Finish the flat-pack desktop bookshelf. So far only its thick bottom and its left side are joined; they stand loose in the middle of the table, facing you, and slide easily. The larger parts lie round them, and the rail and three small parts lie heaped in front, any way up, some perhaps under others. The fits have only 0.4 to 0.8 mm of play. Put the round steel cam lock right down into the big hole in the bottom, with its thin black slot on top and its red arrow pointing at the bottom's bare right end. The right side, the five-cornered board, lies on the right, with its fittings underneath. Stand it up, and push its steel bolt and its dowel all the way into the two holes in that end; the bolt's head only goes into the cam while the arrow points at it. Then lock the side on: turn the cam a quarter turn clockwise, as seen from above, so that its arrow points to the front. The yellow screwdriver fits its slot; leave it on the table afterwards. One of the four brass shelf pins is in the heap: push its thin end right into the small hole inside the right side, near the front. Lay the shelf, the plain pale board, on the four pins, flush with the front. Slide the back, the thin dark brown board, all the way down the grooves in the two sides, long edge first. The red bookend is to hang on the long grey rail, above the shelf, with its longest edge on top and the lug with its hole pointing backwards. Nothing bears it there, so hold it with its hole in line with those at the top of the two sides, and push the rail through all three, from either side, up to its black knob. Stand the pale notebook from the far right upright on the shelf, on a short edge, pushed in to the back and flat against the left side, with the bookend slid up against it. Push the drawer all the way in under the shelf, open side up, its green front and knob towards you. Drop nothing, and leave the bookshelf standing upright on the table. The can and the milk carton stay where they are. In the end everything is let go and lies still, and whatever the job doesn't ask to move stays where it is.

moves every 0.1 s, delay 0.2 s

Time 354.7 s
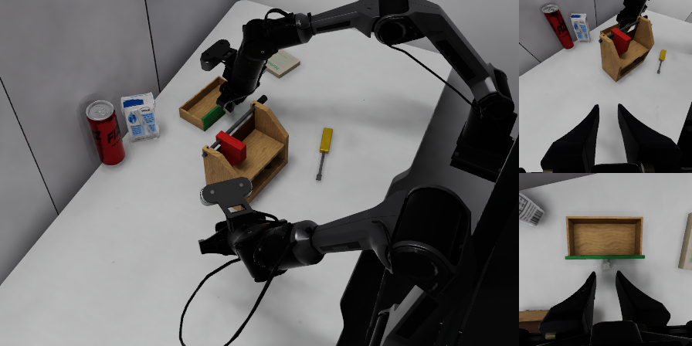C551 R485747500476595519562500579027 L490723403481571568596499527029

R494506503
R494504503
R494502503
R494502503
R494502503
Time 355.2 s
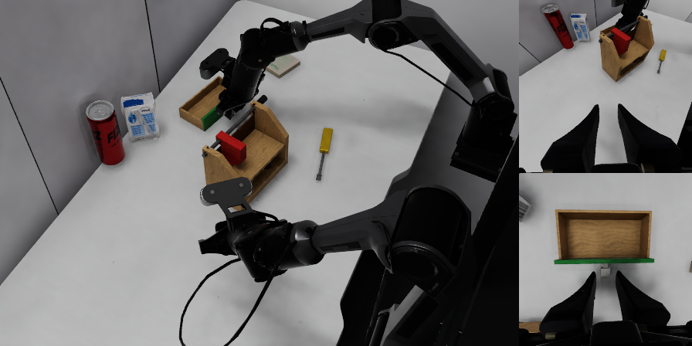C551 R484752501476595519562499579027 L490723403481571568596499527029

R495503503
R496500503
R496498502
R496497502
R497497501
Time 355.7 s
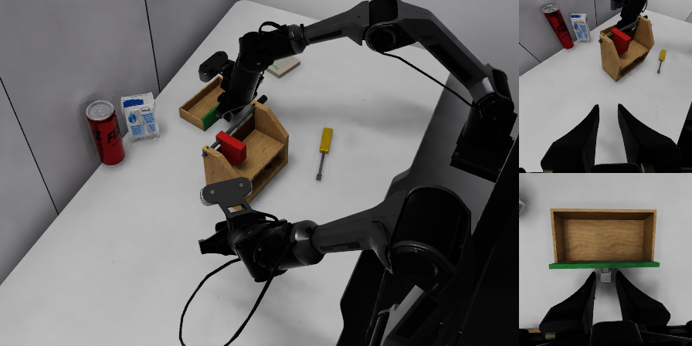C551 R484754501476595519562499579027 L490723403481571568596499527029

R497496501
R497496501
R497496501
R498497501
hold
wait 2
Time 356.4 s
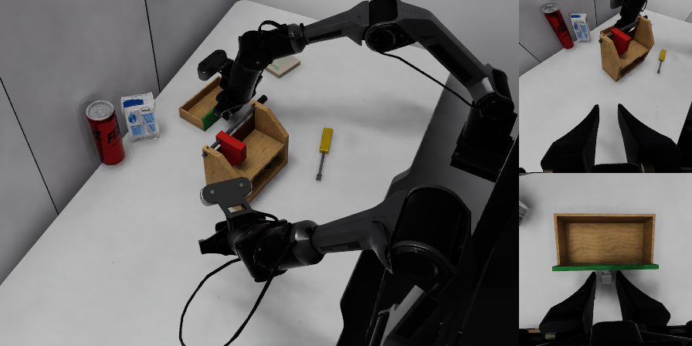C551 R483753501475595520562500579027 L490723403481571568596499527029

hold
R501500500500500499478
R501500500500500499478
R501501500500500499491
R501501500500500499491
R501501500500500499491
